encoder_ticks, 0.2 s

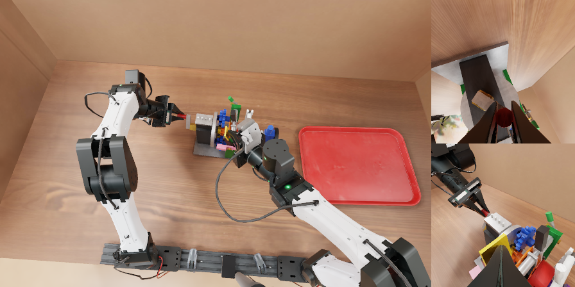R joints 36 82 44 22 -7 -2, 351 24 223, 71 65 -27, 68 -73 1, 0. L joints 8 123 98 -56 46 -74, 455 199 119, 22 -70 -68, 94 -4 34, 15. Camera 36 57 868, 40 1 -92, 7 -100 2
2452,2983,2545,2303,1967,2020,0,2136,3444,3163,1408,2567,1201,15

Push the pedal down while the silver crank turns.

2450,2983,2544,2300,1953,2020,0,2148,3370,3100,1392,2586,1231,10
